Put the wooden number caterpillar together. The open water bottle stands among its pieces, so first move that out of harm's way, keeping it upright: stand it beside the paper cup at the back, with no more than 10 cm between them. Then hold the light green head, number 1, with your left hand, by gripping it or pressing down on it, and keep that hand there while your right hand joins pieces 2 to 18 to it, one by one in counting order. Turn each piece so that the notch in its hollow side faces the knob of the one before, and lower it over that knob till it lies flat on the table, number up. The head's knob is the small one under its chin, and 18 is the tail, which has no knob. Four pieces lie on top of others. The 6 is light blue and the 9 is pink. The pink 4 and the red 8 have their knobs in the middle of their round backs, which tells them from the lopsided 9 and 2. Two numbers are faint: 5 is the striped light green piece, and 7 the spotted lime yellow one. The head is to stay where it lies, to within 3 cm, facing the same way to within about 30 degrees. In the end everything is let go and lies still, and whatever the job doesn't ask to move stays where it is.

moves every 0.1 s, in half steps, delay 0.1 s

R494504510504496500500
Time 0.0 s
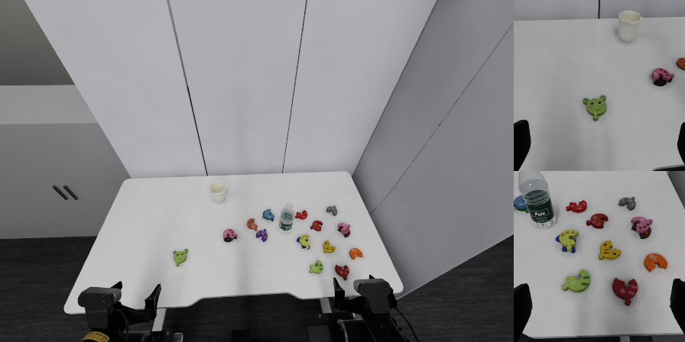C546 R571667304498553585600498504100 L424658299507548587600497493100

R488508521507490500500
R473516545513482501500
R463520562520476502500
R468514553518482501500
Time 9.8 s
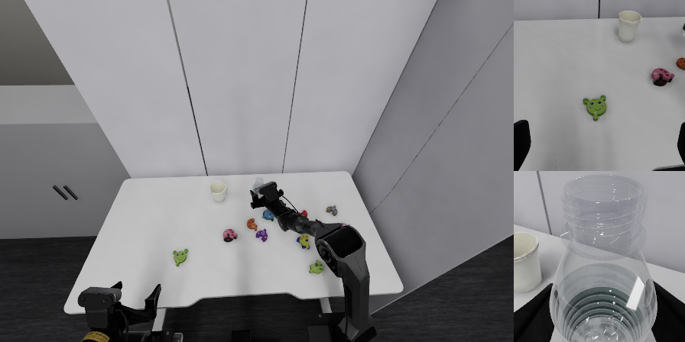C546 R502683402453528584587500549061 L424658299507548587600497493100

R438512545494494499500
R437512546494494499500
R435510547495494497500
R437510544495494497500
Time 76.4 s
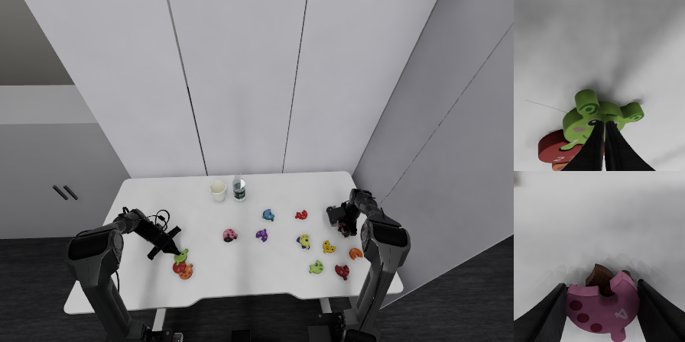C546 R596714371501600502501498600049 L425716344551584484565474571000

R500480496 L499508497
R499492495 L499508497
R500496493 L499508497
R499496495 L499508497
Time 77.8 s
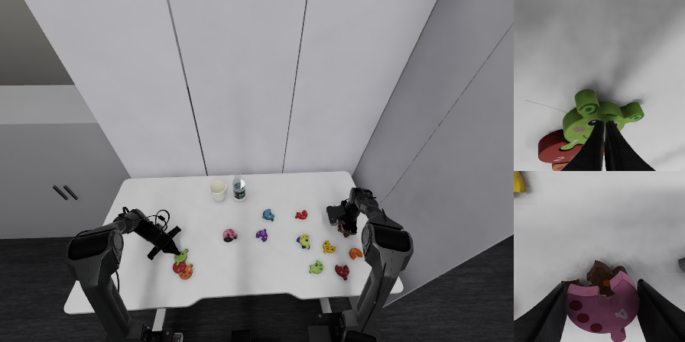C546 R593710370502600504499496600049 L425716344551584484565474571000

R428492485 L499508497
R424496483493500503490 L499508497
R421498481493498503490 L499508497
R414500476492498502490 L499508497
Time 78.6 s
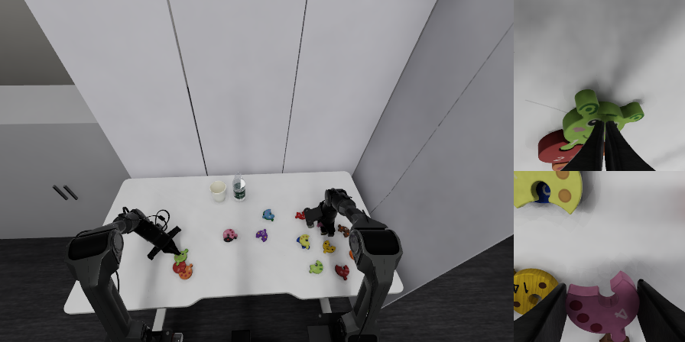C546 R569708367501600502496498600049 L425716344551584484565474571000

R436502478493498500490 L499508497
R436500478493500500490 L498508499
R430500477494498499490 L499508497
R419500475494498499490 L499508497
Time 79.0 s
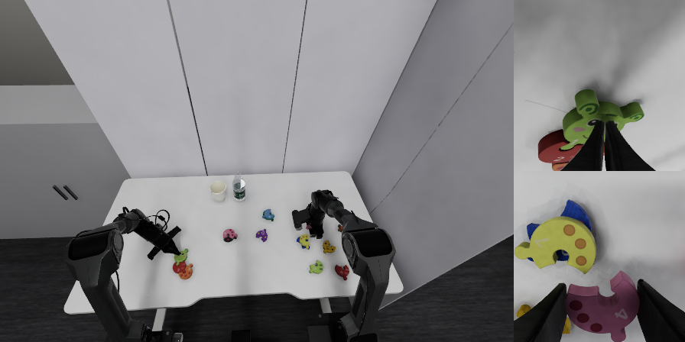C546 R559709364501600500494500600049 L425716344551584484565474571000

R438500479 L499508497
R437500481496498500490 L499508497
R431500482 L499508497
R418500481497498501490 L498508499
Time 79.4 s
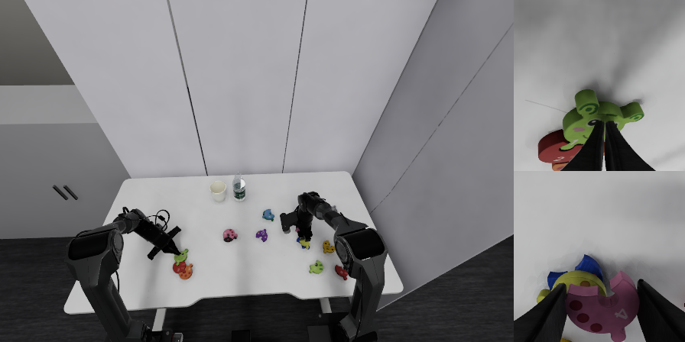C546 R546709361501600499491501600049 L425716344551584484565474571000

R435500487 L499508497
R434502486498498499490 L499508497
R428502485 L499508497
R418502481497500501490 L499508497
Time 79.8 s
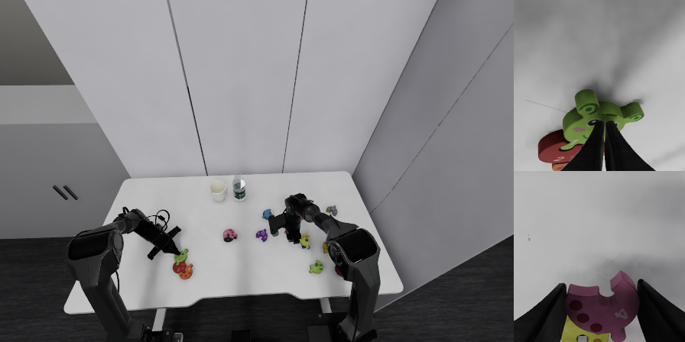C546 R535708359501600500489500599049 L425716344551584484565474571000

R437504485 L499508497
R437504485498500499490 L499508497
R428504485500500500490 L499508497
R417502483 L499508497
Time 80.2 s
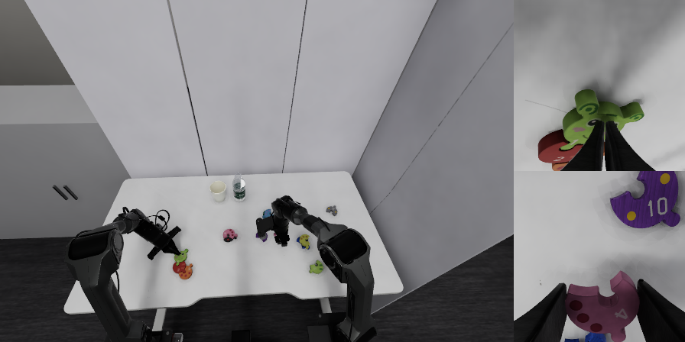C546 R523708356501600501487499599049 L425716344551584484565474571000

R435502487 L499508497
R437504485499502502490 L499510497
R430506484 L499508497
R419506484501502503490 L499508497
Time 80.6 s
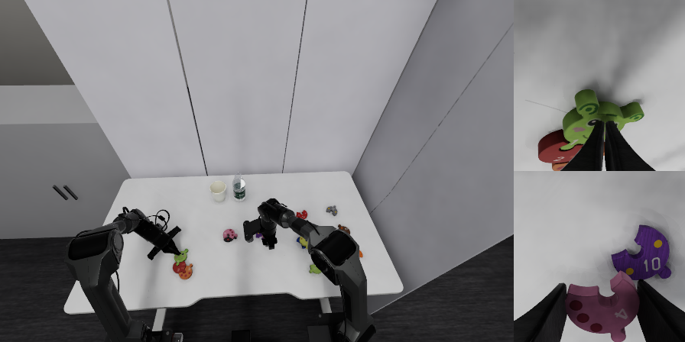C546 R511708354499600503486497599049 L425716344551584484565474571000

R435506484 L499508497
R437516485497504501490 L499508497
R432526485497506498490 L499508497
R423534484497508498490 L499508497
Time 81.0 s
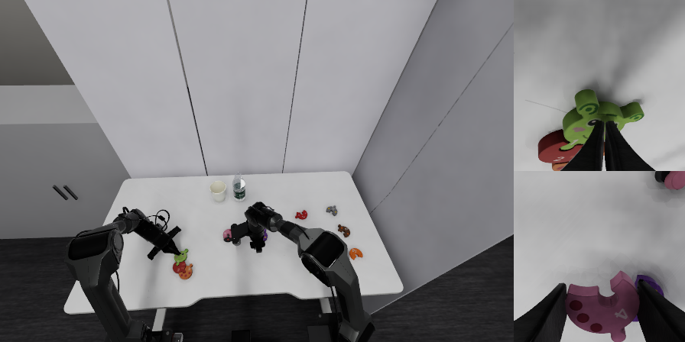C546 R500709352498600504486496599049 L425716344551584484565474571000

R439528485497506498490 L499508497
R461534488495504497490 L499508497
R476540493494504494490 L498508499
R488536497494504494490 L499510497
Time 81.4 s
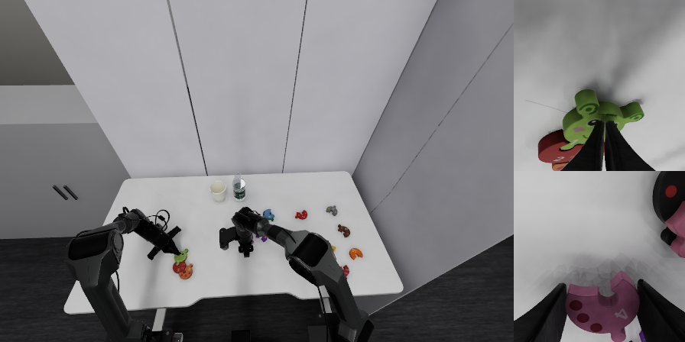C546 R490714350498600503488497599049 L425716344551584484565474571000

R494528499496504495490 L499508497
R497516498 L499508497
R498508499 L499510497
R497504501 L499508497
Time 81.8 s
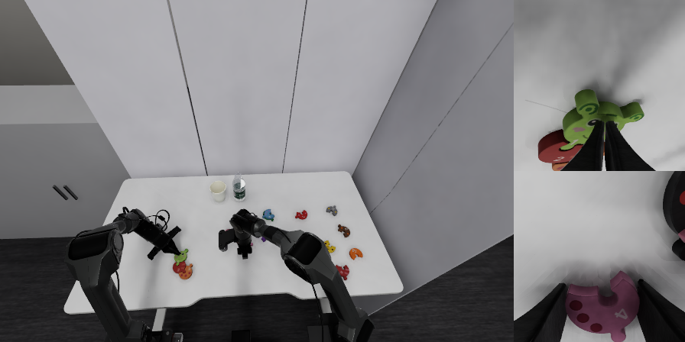C546 R490718350501600501490499599049 L425716344551584484565474571000

R497504501 L499508497
R497504501498500499514 L498508499
R497504501498500499514 L499508497
R498504499498500499509 L499508497
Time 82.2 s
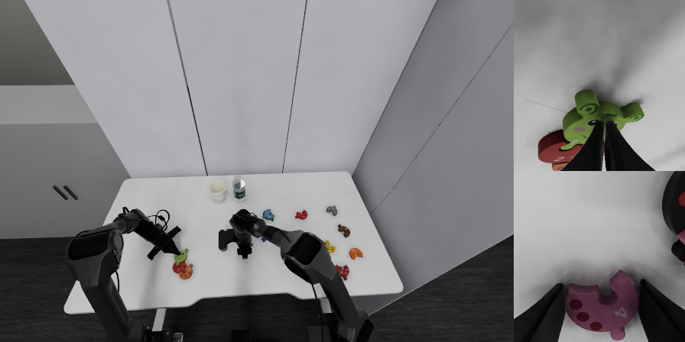C546 R489718350500600501490499599056 L425716344551584484565474571000

L499508497
L499508497
L499508497
R501494498 L499508497
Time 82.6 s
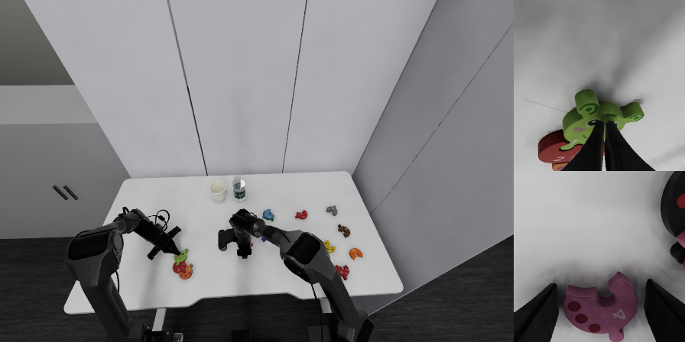C546 R489719350501600501490499599061 L425716344551584484565474571000

R501486498501500503500 L498508499
R500470500504500505500 L499508497
R500456500505500508500 L499508497
R501462498502500513500 L499508497
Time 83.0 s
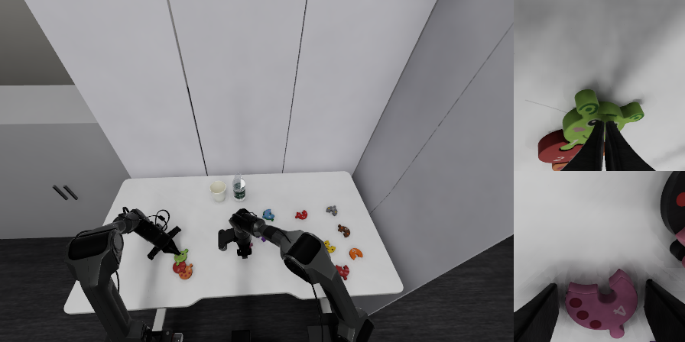C546 R489717350500600502490498599061 L425716344551584484565474571000

R505476499495498516500 L499508497
R508488498488498523500 L499508497
R512492500485498533500 L499508497
R511490504485498540500 L499508497
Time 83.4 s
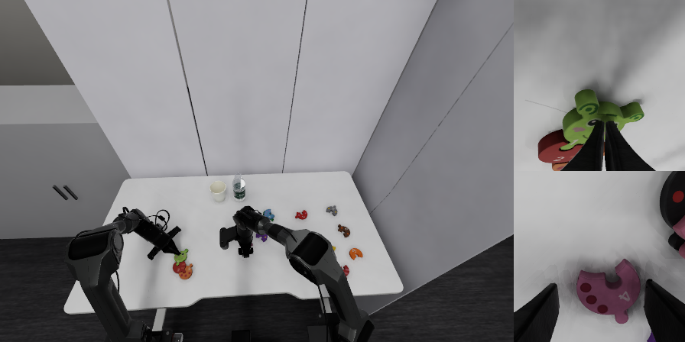C546 R490714348493600497489502599061 L425716344551584484565474571000

R509488505488500544500 L499508497
R508486507492502544500 L499508497
R509486508496504546500 L499508497
R511486509501508545500 L499508497
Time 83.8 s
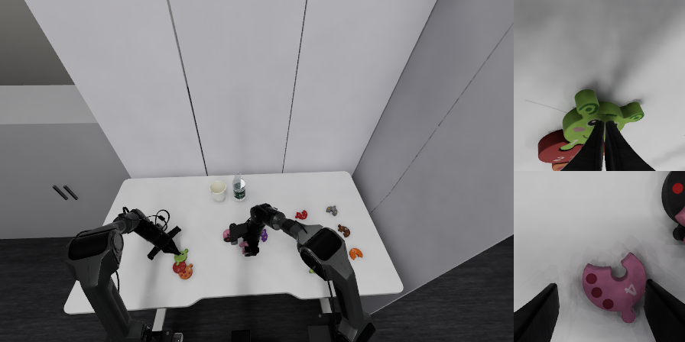C546 R492713348472595488488509599061 L425716344551584484565474571000

R513486510506512545500 L499508497
R508488510507510532500 L498508499
R509486512511512528500 L499508497
R512486512514514527500 L499508497
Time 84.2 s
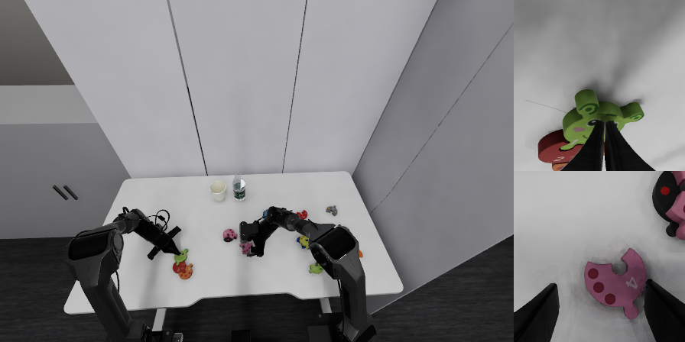C546 R494712348452587490491507599061 L425716344551584484565474571000

R514488511514512523500 L499508497
R513488513513512517500 L498508499
R509490512510508511500 L499508497
R508492510508506507500 L499508497
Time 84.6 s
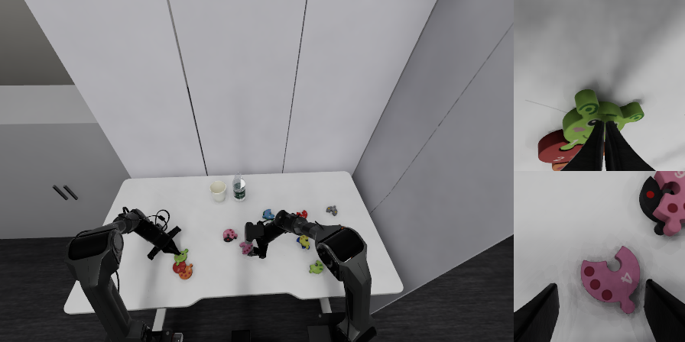C546 R495712348443582496495501600061 L425716344551584484565474571000

R508492507505504503500 L498508499
R509494508503504502500 L499508497
R509494508 L499508497
R508494507 L499508497
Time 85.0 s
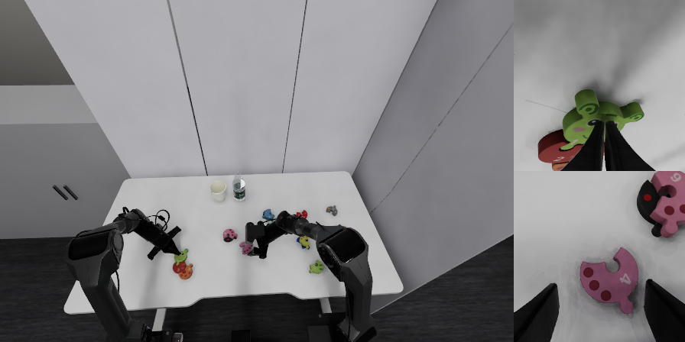C546 R495711348441581498496500600061 L425716344551584484565474571000

R506494506 L499508497
R504496505 L499508497
L499508497
L499508497
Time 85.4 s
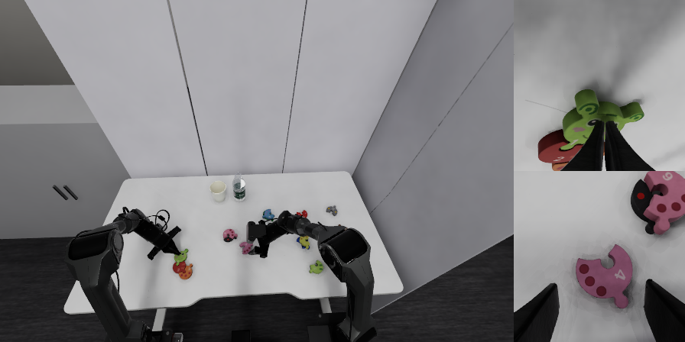C546 R495711349441581500498499600061 L425716344551584484565474571000

L499508497
L499508497
R488502500500498500500 L499508497
R477504500502496501500 L499508497
R461518500500492500500 L499508497
R451530501498490499500 L499508497
R456530499498490499500 L498508499
R473526498497494498500 L499508497
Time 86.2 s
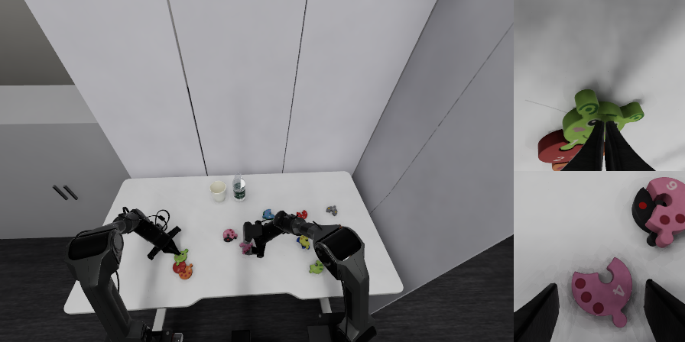C546 R491713350441581498495498600061 L425716344551584484565474571000

R486522501 L499508497
R490518501 L499508497
R491516499497498498500 L499508497
R490512501 L499508497
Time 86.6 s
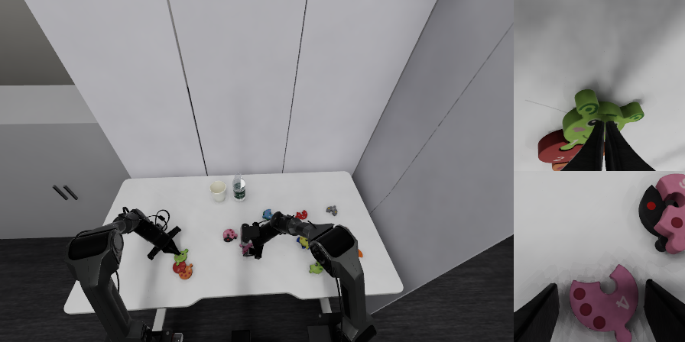C546 R490716349442581496494500600061 L425716344551584484565474571000

R490508501 L499508497
R492506498 L499508497
R493506496 L499508497
R493504496498498499492 L499508497
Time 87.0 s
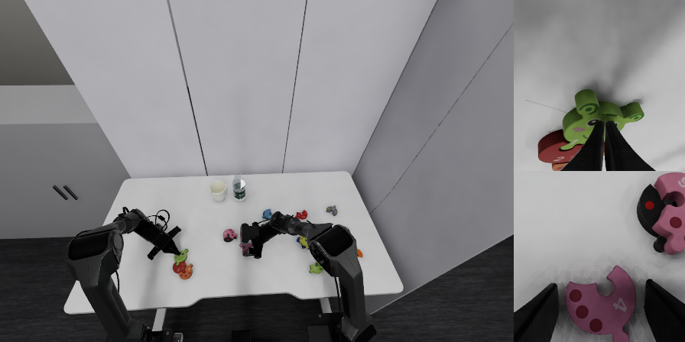C546 R490717350442581496494500600061 L425716344551584484565474571000

R493504496498498499492 L499508497
R496502495500498500485 L499508497
R498502496500498500485 L499508497
R499502497500500500485 L499508497
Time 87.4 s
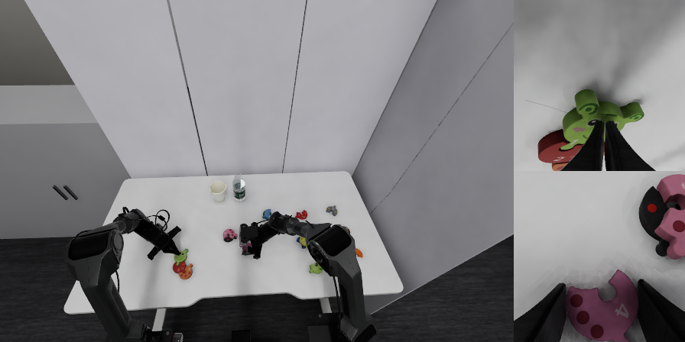C546 R489717350442581496493500600049 L425716344551584484565474571000

R501500498500500500492 L499508497
R501500498500500500492 L499508497
R500492500502500501492 L499508497
R501484498 L499508497
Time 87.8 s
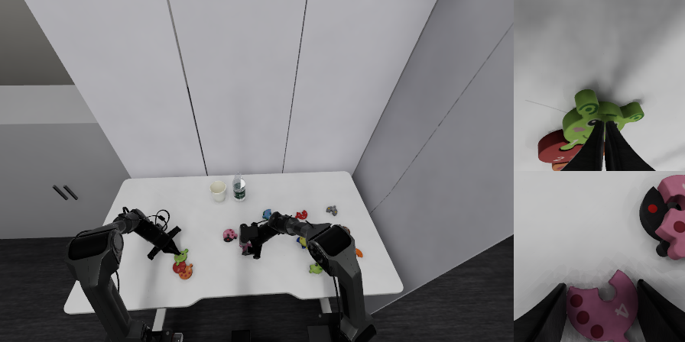C546 R489717350442581496493500600049 L425716344551584484565474571000

R500470500505500503490 L499508497
R501458498509500505490 L499508497
R501464498507500504490 L499508497
R502478497 L499510497
R502490497 L499508497
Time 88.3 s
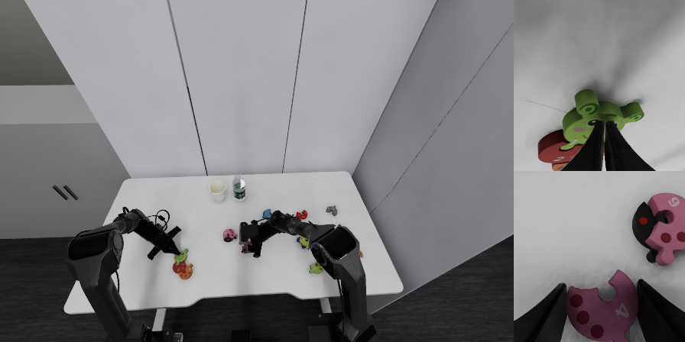C546 R488712350440580498493497600049 L425716344551584484565474571000

R502494497 L499508497
R502494497 L499508497
R502494497 L499508497
R501496498 L498508499
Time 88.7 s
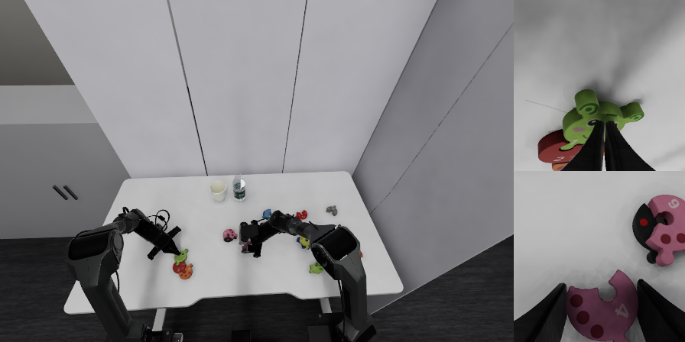C546 R489712350440580498493497600049 L425716344551584484565474571000

R502496501 L499508497
R502498501 L499508497
L499508497
L499508497
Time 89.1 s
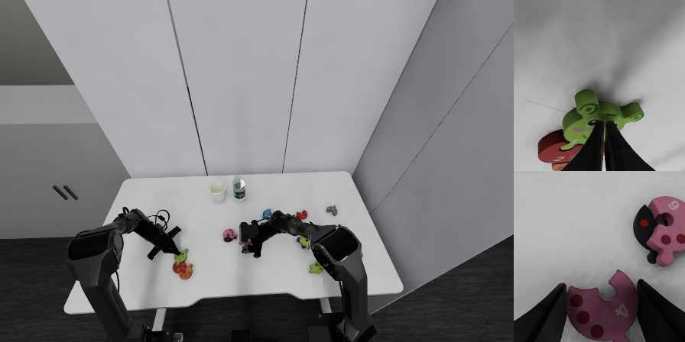C546 R489712349440580498493496600049 L425716344551584484565474571000

R486492496499496502490 L499508497
R471484490499492502490 L499508497
R447476480497482501490 L499508497
R429472471496476500490 L499510497
R431478471494476499490 L499508497
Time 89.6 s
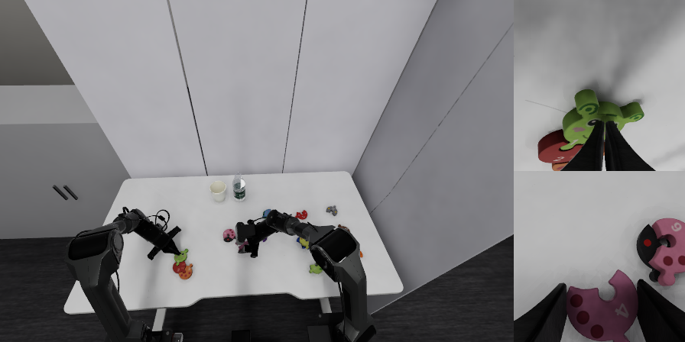C546 R484708348440580496488496599049 L425716344551584484565474571000

R432492466493476496490 L499508497
R427500466492476493490 L499508497
R421504464492474493490 L499508497
R440506471494480494490 L499508497
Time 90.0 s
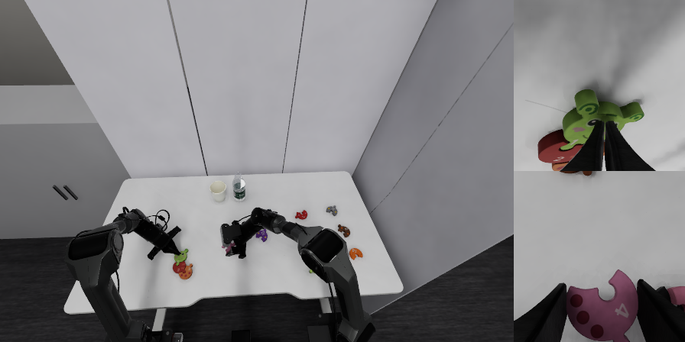C546 R473706344441580487476498597049 L425716344551584484565474571000

R443506471497480493490 L499508497
R436506471498480492490 L499508497
R425504469501478491490 L499508497
R442504472501482491490 L499510497
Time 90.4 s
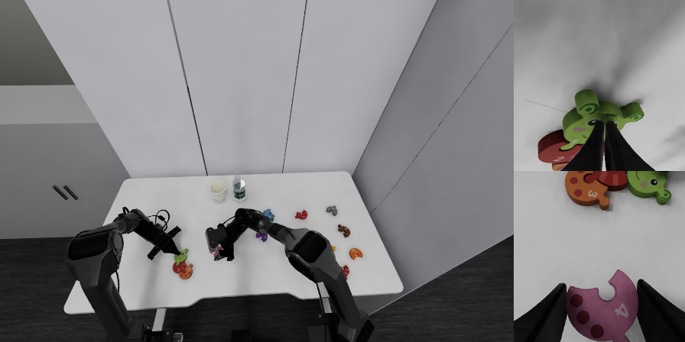C546 R460706339446581479463500593049 L425716344551584484565474571000

R441504470502484492490 L499508497
R438506472505484491490 L499508497
R434506474505484491490 L498508499
R449506476504488493490 L499508497
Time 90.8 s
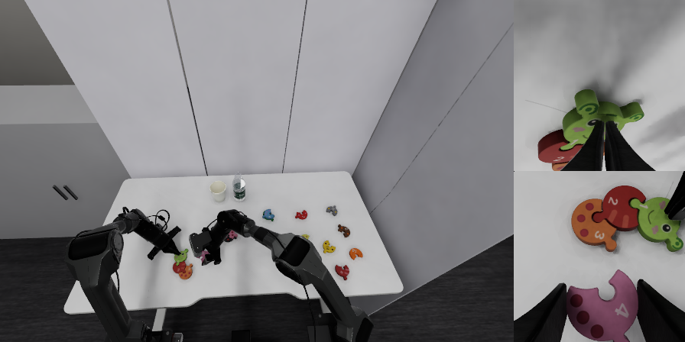C546 R449706334451583476454499589049 L425716344551584484565474571000

R458506480503490495490 L499508497
R467506485505494496490 L499508497
R468506490507494497490 L499508497
R476506493504496498490 L499508497
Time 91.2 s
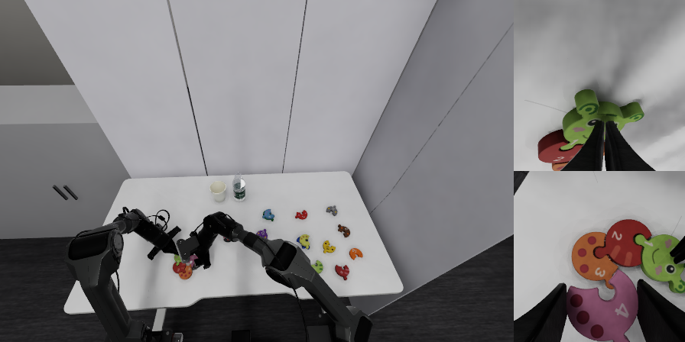C546 R441706330453585475449497586049 L425716344551584484565474571000

R486510496 L499508497
R497516498 L499508497
R501520503 L499508497
R503522507 L499508497
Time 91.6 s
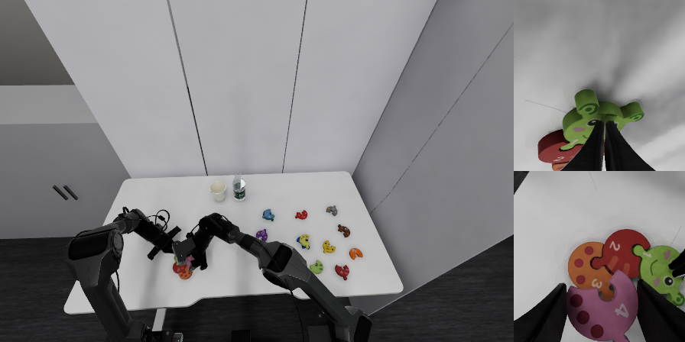C546 R439706330454585475448497585049 L425716344551584484565474571000

R504522505 L499508497
R504524505 L499508497
R503522507 L499508497
R502522508 L499508497
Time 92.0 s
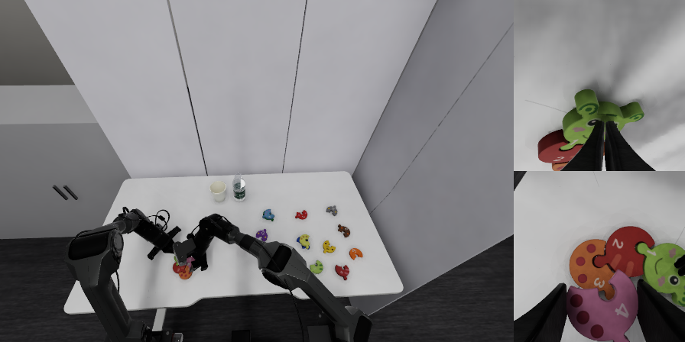C546 R440708329455586475448498585049 L425716344551584484565474571000

R503520511 L499508497
R501516510 L499508497
R501512510 L499508497
R501512510 L499508497
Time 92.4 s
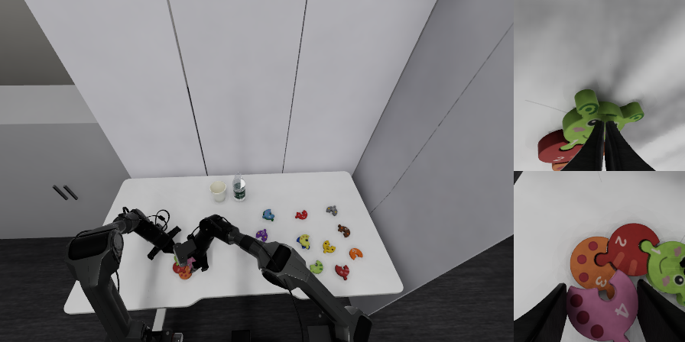C546 R440709329456586474447498585049 L425716344551584484565474571000

R501510510 L499508497
R501510510 L499510497
R501508510 L499508497
R501506505 L499508497
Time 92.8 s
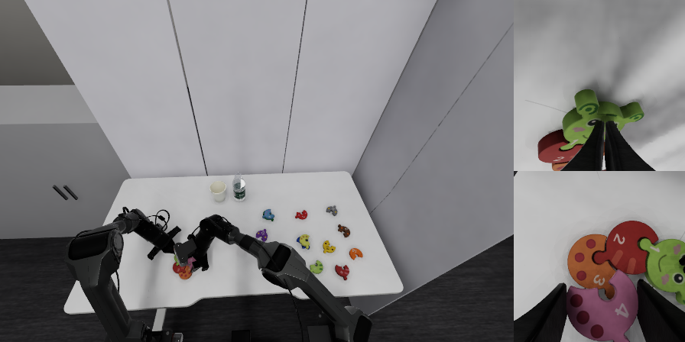C546 R440710330456586475447498585049 L425716344551584484565474571000

L499508497
L499508497
L499508497
L499508497
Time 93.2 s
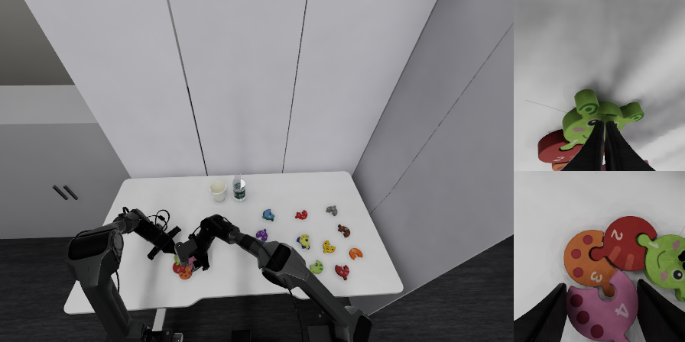C546 R440711331456586475447498585049 L425716344551584484565474571000

R499500502 L499508497
L498508499
R500502504 L499508497
R499504506 L499508497
R499504506 L499508497
R497502505 L499508497
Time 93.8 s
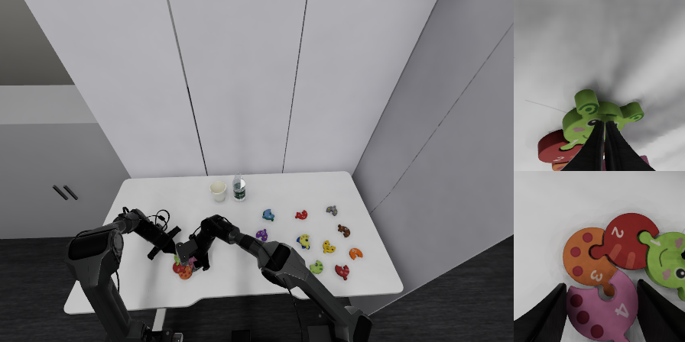C546 R440712331456586474448499585049 L425716344551584484565474571000

R497498505 L499508497
R495496504 L499508497
R495494504 L498508499
R496494502 L499508497
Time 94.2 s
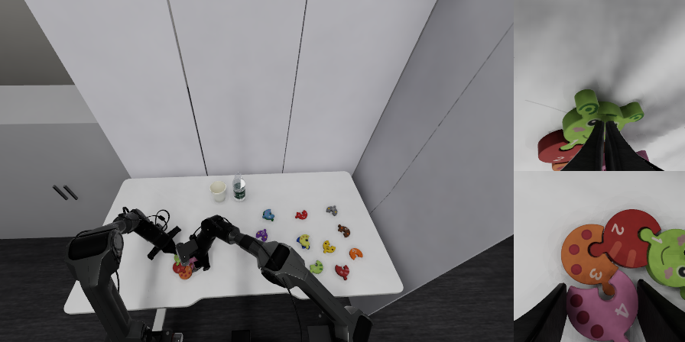C546 R440713331456586474447499585049 L425716344551584484565474571000

R496494502 L499508497
R498494503 L499508497
R499496502 L499508497
L499508497
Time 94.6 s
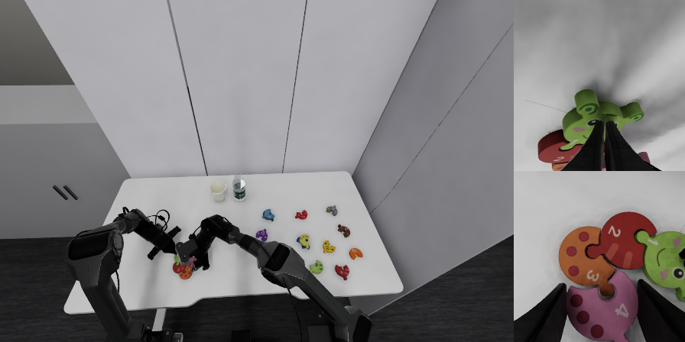C546 R440713331455586475447498585049 L425716344551584484565474571000

L499508497
L499508497
L499508497
R502502501 L499508497
R502504501 L498508499
R502504501 L499508497
R500508500 L499508497
R500510500 L499508497
R501512498 L499510497
R500512500 L499508497
R500512500 L499508497
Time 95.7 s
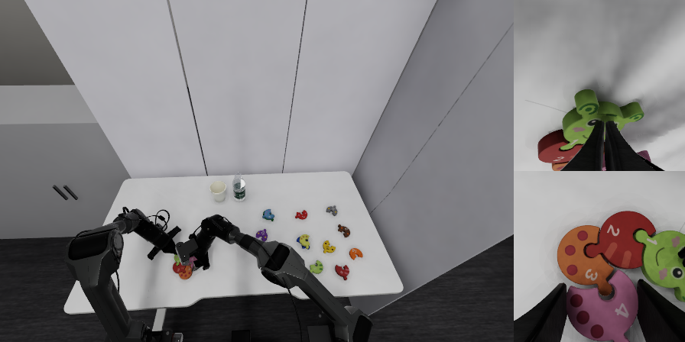C546 R440713332455586475447498585049 L425716344551584484565474571000

R501512498 L499508497
R501512498 L499508497
R501512498 L499508497
R500512500 L499508497
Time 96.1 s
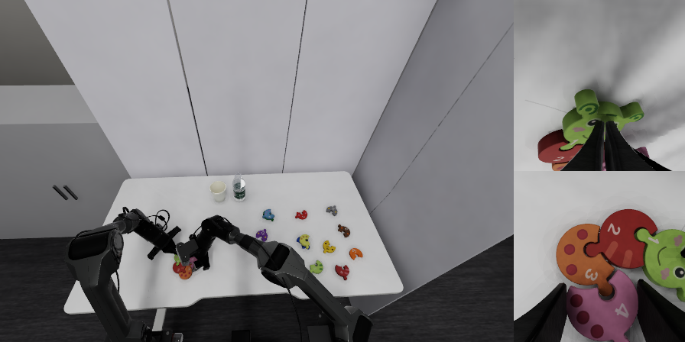C546 R440714332455586475447498585049 L425716344551584484565474571000

R500514500 L499508497
R501514498 L499508497
R501512498 L499508497
R501508498 L498508499
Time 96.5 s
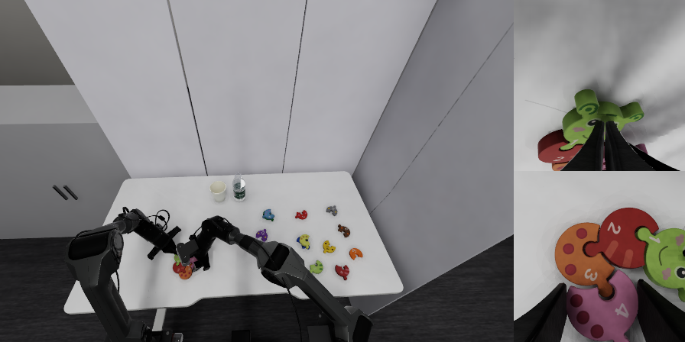C546 R440715332455586475447498585049 L425716344551584484565474571000

R501508498 L499508497
R501506498 L499508497
R501506498 L499508497
L499508497
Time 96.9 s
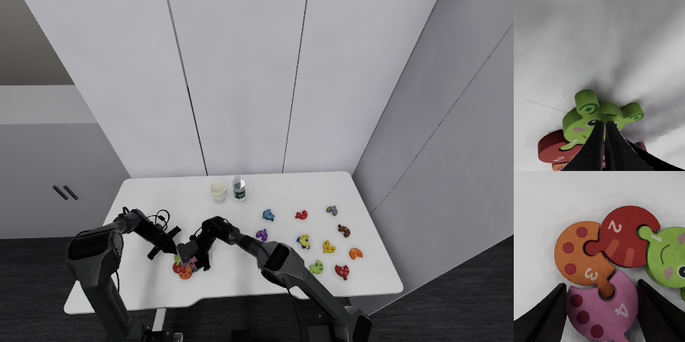C546 R440715332455586475447498585049 L425716344551584484565474571000

L499508497
L499508497
L499508497
R500506500499500502490 L499508497
R500510500495500504490 L498508499
R500508500492500505490 L498508499
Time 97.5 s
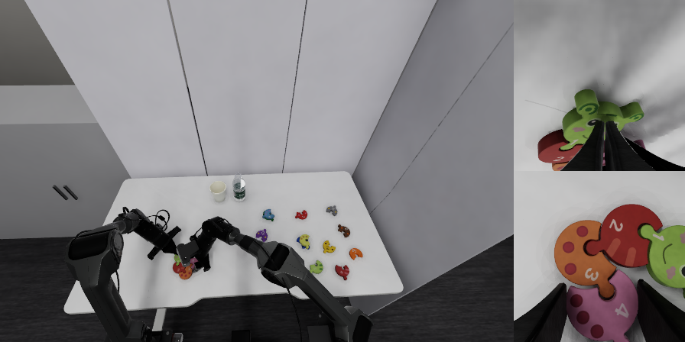C546 R440716331455586474447498585049 L425716344551584484565474571000

R501504503491500507490 L499508497
R502502504495500504514 L499508497
R502502504496500502508 L499508497
L499508497
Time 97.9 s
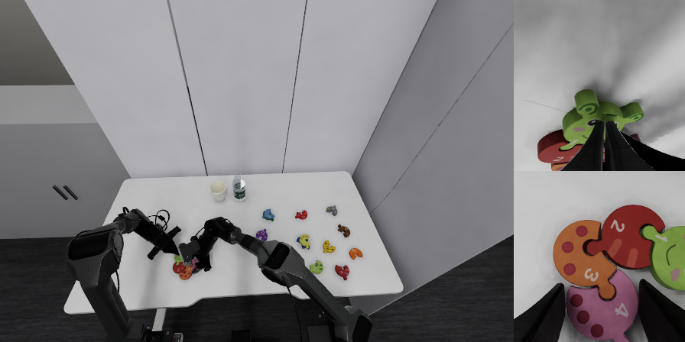C546 R440717331453583471447500585055 L425716344551584484565474571000

L499510497
R502498504 L499508497
R502498504 L499508497
L499508497
